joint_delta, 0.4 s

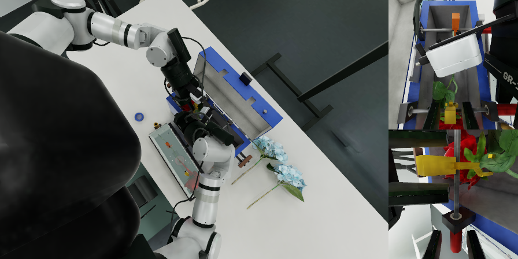R joints -34 -22 30 -103 -64 70 -54, 266 67 201, -7 76 -64, 6 -64 -77, 30. L joints -51 59 -47 -103 88 50 135, 351 83 218, 7 -64 -77, -99 -10 0, 26. Camera 202 -124 894, 12 18 -98, 82 -58 0

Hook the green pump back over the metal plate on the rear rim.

R503492495491493506502502 L502508504498513504507502
